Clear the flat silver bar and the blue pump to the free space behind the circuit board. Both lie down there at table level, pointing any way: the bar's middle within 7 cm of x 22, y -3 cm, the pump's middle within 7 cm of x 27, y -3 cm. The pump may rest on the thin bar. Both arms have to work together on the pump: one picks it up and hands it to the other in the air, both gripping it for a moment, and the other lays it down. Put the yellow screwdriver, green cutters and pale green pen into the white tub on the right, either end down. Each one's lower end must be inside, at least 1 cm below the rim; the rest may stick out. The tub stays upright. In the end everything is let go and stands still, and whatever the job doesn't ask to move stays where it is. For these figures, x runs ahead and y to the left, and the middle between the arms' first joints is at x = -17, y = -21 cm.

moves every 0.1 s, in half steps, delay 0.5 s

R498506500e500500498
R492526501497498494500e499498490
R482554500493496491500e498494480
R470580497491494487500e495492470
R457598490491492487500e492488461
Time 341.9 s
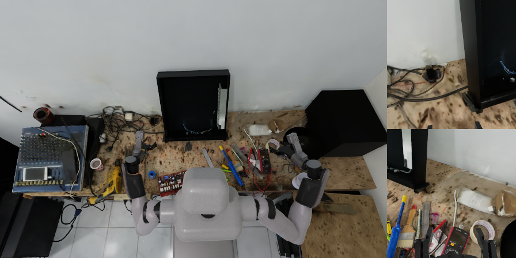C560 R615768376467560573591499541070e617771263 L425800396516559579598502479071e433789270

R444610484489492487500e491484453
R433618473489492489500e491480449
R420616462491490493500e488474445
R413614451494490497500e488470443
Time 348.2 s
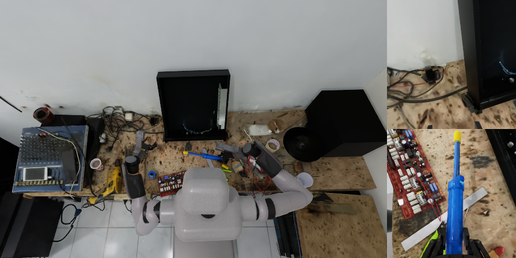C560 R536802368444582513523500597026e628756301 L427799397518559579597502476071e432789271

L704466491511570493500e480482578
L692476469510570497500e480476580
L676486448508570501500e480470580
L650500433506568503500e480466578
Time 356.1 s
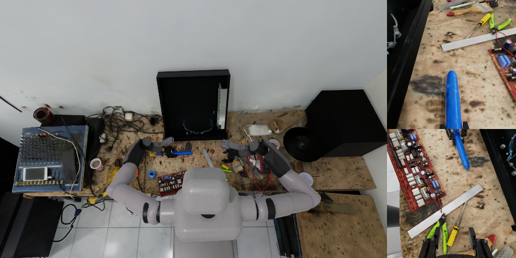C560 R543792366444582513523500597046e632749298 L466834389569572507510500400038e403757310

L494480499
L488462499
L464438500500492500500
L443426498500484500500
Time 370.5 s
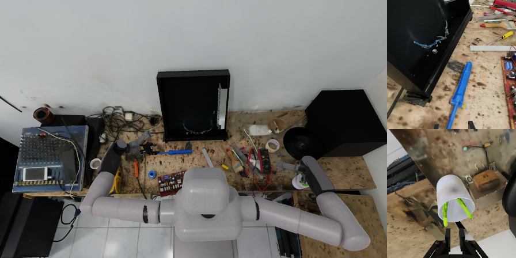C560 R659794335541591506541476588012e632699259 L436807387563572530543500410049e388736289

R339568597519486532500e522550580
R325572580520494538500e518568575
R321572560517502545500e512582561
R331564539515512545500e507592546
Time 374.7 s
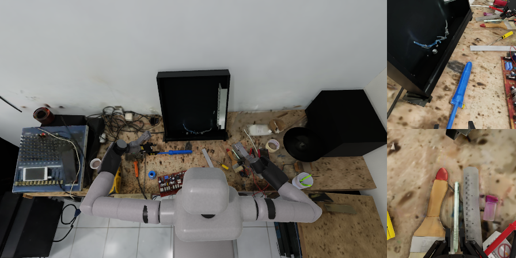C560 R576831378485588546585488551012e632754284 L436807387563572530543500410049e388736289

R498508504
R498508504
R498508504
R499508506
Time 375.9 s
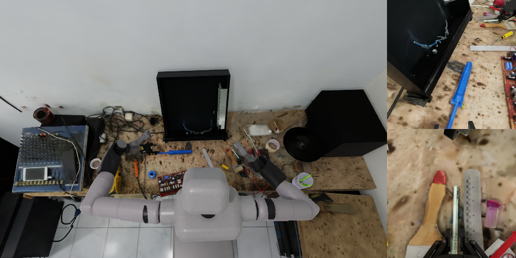C560 R576835381485588545585488551012e631756287 L436807387563572530543500410049e388736289

R500500500
hold
hold
hold
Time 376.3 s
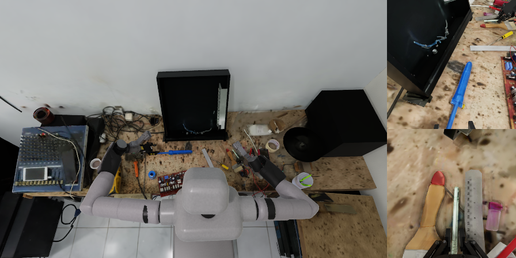C560 R576836382485588545585488551012e631756288 L436807387563572530543500410049e388736289

R500502500500500500488
R500504500500500500488
R500502502500500500494
R502502500500500500494
R500486500500494500494
R500468498500486500494
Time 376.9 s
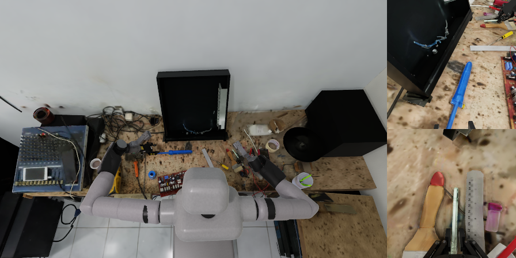C560 R576836382485588545585488551007e631756289 L436807387563572530543500410049e388736289

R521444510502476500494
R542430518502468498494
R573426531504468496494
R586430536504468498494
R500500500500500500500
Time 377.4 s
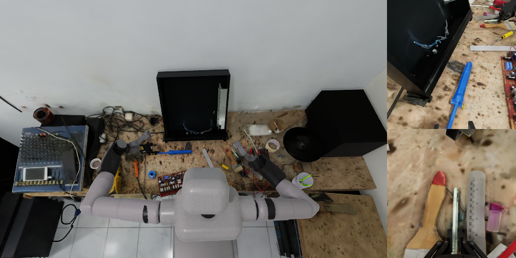C560 R575834381482588544583489555007e632752289 L436807387563572530543500410049e388736289

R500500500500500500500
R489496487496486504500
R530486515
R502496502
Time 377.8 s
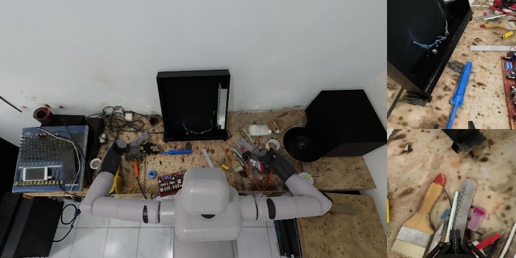C560 R585820385470587539566490574000e637740290 L436807387563572530543500410049e388736289

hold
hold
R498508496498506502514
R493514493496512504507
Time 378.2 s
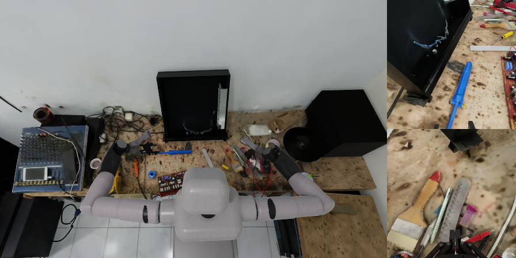C560 R584821385471587539567490574000e637737290 L436807387563572530543500410049e388736289

R487520487496512504505
R487514491498508502500
R489514489496508502500
R489512491496510504505
R489514491496508504505
R489512491498508502500
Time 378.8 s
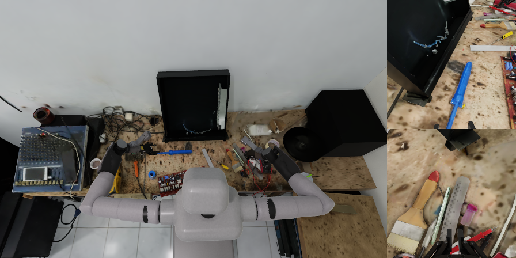C560 R584822384472587539571491570007e637738290 L436807387563572530543500410049e388736289

R491510493498508502500
R489510493496506502500
R491510495498506502500
R491508495498506504500
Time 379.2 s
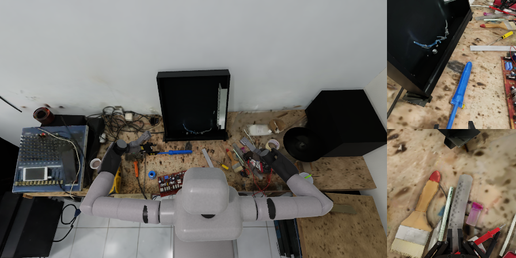C560 R582825383473588539576494565010e637740290 L436807387563572530543500410049e388736289

R493506495
R496506496500504500500
R496506496500504500500
R491508493498504502500
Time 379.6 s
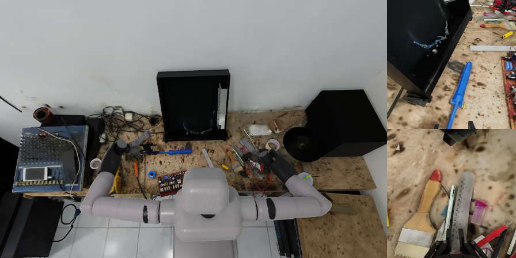C560 R581827382474588540580496561010e636742289 L436807387563572530543500410049e388736289

R493508495498506502500
R493508495
R493506495498504502500
R494506497498506502500
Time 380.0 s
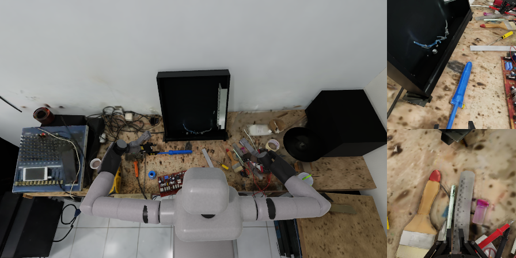C560 R581828381475588540581497558010e636743289 L436807387563572530543500410049e388736289

R491506495
R491508495498504502500
R494506497
R496504498
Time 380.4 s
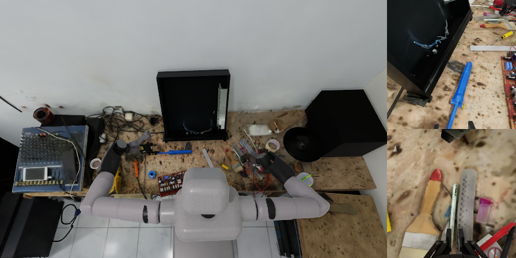C560 R580829380475588540583498556010e636744289 L436807387563572530543500410049e388736289

hold
hold
hold
R500504500
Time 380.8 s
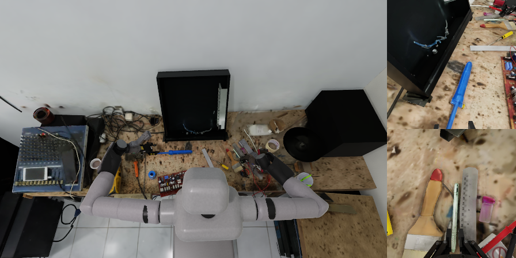C560 R579831379476588540585499553010e635745288 L436807387563572530543500410049e388736289

R498506500500502502500
R496508500
R496508500
R496508502
R496508502
R496508502
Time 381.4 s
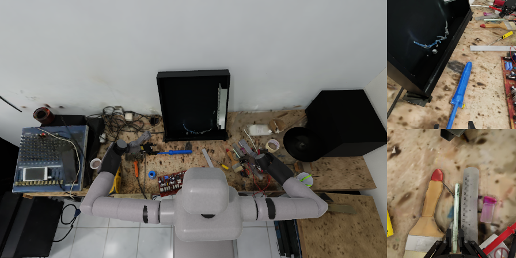C560 R578831380476588540585500552010e635746288 L436807387563572530543500410049e388736289

R496508502
R500500500
R500500500
hold
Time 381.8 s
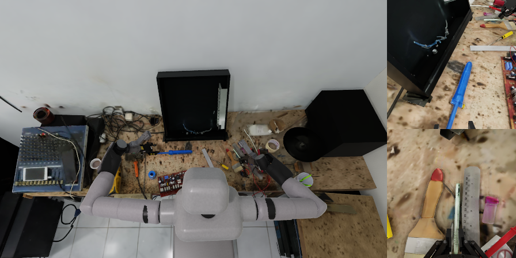C560 R578833380475588540585500552010e634747288 L436807387563572530543500410049e388736289

hold
hold
R498500498
R496500496
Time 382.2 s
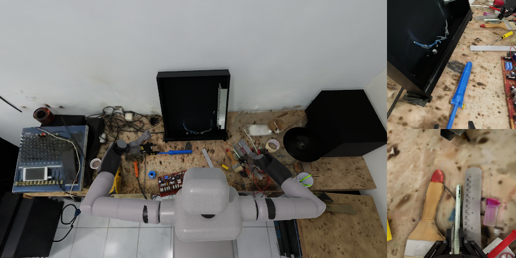C560 R577833380475588540585500552010e634748289 L436807387563572530543500410049e388736289

R496504496
R496506496
R500504498
hold
R502500504500500500506
R503500506500500498506
R503498508
R501498508
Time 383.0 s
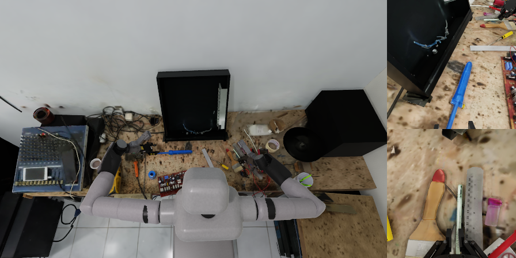C560 R577834380475588540585500552010e634749289 L436807387563572530543500410049e388736289

R500498504
hold
hold
hold
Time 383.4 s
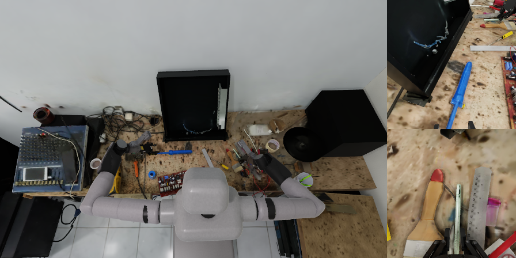C560 R577834380476588540585500552015e634749289 L436807387563572530543500410049e388736289

R498500502
R497502506
R495502509
R495502509
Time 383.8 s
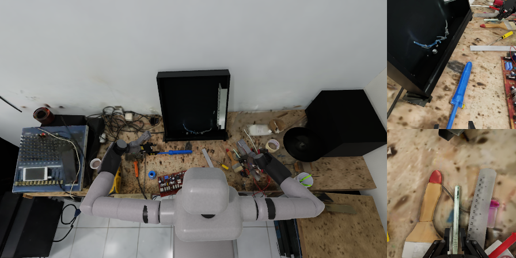C560 R578834381476588540585500552016e633750289 L436807387563572530543500410049e388736289

R495502507
R495502507
R495502507
R495502509
R495502509
R495502507
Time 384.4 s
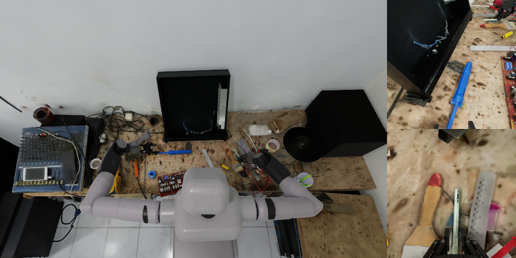C560 R577834382476588540585499552016e633751290 L436807387563572530543500410049e388736289

R494502505
R497502506
R497504506
R497504506
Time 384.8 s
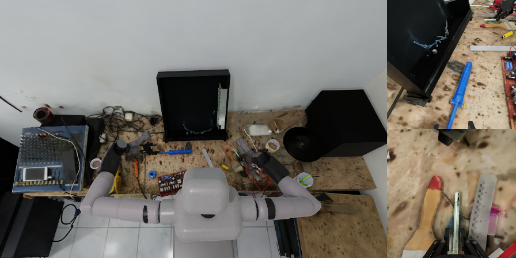C560 R576835384476588540585499552016e632753291 L436807387563572530543500410049e388736289

R496504504
R498504502
R500506500
R500508500
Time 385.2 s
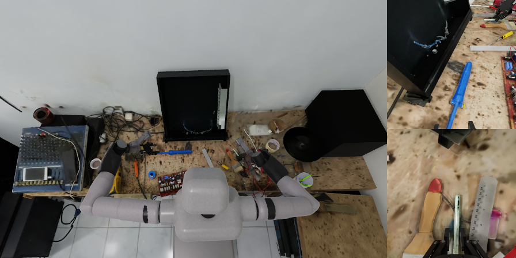C560 R575835385476588540585499552016e631754292 L436807387563572530543500410049e388736289

R498510500
R498512498
R500500500
R500500500500500500500
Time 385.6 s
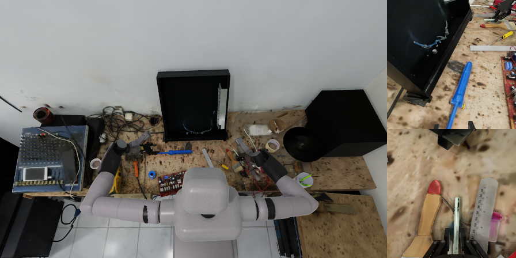C560 R575836385476588540585499552016e630755292 L436807387563572530543500410049e388736289

R500500500
R500500500
hold
hold
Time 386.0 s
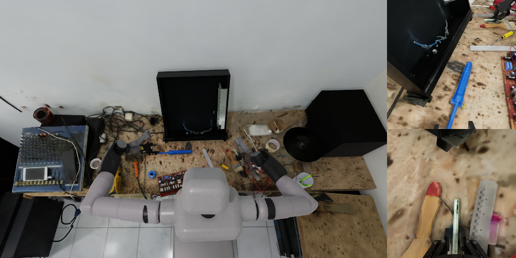C560 R575836386476588541585499552015e630756293 L436807387563572530543500410049e388736289

R502502500500500500484
R502504502500500500484
R502504500500500500494
R502502500500500500494
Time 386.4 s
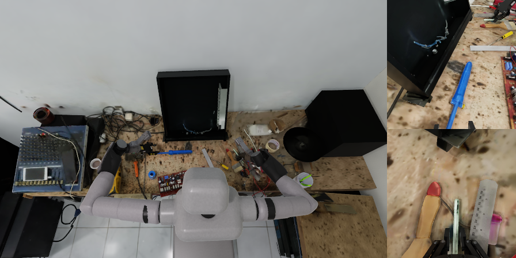C560 R575836386476588541585499552016e630756293 L436807387563572530543500410049e388736289

R502502500500500500494
hold
hold
hold
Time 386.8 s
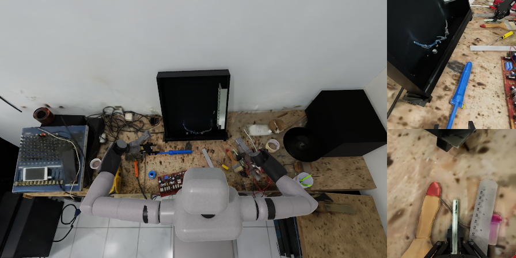C560 R575836387476588541585499552007e630755293 L436807387563572530543500410049e388736289

R502494498
R502484498
R500470500
R498458504
R513440509502494500494
R526426516502488500494
R559420528504476498494
R580420536504466498494
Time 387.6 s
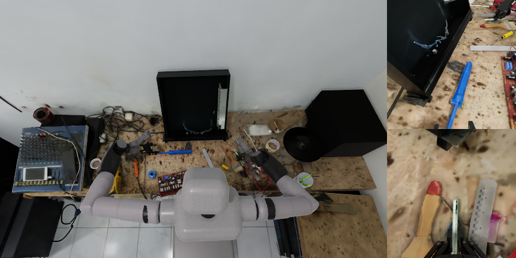C560 R575835386476588541585499552007e631754292 L436807387563572530543500410049e388736289

R599422526502466498494
R596422514502466500494
R596424492504466498494
R590424475504464498494
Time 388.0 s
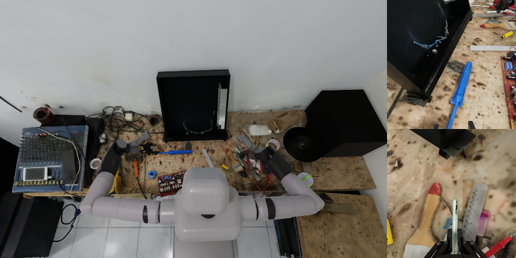C560 R578824387472588538581501559007e634747293 L436807387563572530543500410049e388736289

R574440474502472498494
R557454484502482500494
R526474495502492500494
R510488503
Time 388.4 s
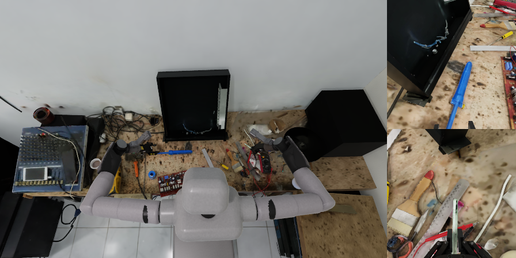C560 R597808388461588528559500581007e638733292 L436807387563572530543500410049e388736289

R498494504
R498494504
R496494504
R496494504
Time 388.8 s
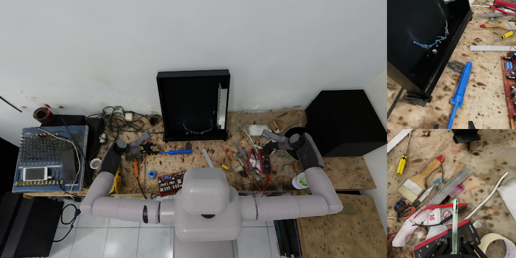C560 R608800383458588522546500589007e639727290 L436807387563572530543500410049e388736289

R496496502
hold
hold
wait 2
R519506490497498492494e502492496
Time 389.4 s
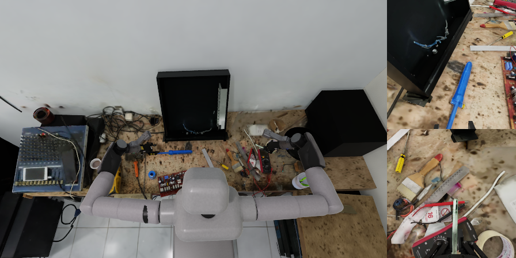C560 R609799384458588523546499589007e639726289 L436807387563572530543500410049e388736289

R570524459493496473494e502470484
R637536420487494449494e503438466
R689526382479492432494e499416454
R716508352470488425494e491400453
R717482335464488425494e481396454
R693456342465488433494e476404458
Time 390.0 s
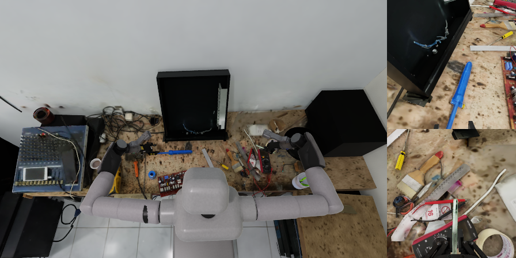C560 R614801380465592520544497590007e639722287 L436807387563572530543500410049e388736289

R648448369471490449494e474422466
R590460413481496470494e482450478
R534482460491498489494e491480491
R509496487
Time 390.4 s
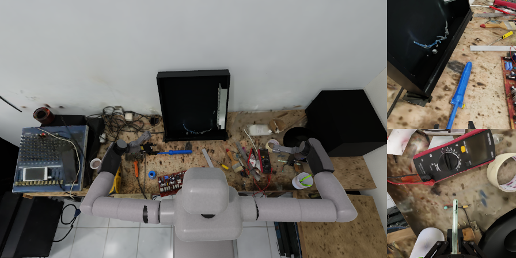C560 R656802354516599502533493594007e637707280 L436807387563572530543500410049e388736289

R504500496
R504500496
R504498496
R504498496
